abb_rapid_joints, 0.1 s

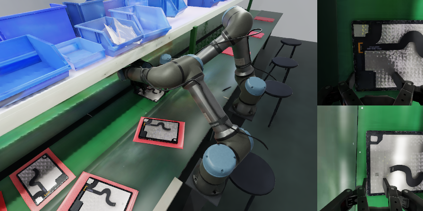R joints -57 -118 -108 -42 87 -60, 572 -111 5, 8 0 -100, 100 5 8, 39. L joints -104 -146 -56 -71 91 73, 741 -22 -12, -6 0 -100, -100 -5 6, 88. Camera 18 680 790, 43 -58 -69, -80 -60 0
T_ROB_R: MoveAbsJ [-57.2,-117.6,-107.8,-42.0,86.9,-60.4], vmax, fine, tool0;
T_ROB_R: g_MoveTo 39.2;
T_ROB_L: MoveAbsJ [-104.3,-146.1,-56.1,-71.0,90.6,72.5], vmax, fine, tool0;
T_ROB_L: g_MoveTo 87.6;

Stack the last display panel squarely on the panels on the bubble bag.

T_ROB_R: MoveAbsJ [-56.9,-115.8,-107.3,-43.6,86.9,-60.2], vmax, fine, tool0;
T_ROB_R: g_MoveTo 38.2;
T_ROB_L: MoveAbsJ [-104.4,-144.4,-57.0,-72.1,90.3,72.4], vmax, fine, tool0;
T_ROB_L: g_MoveTo 87.3;
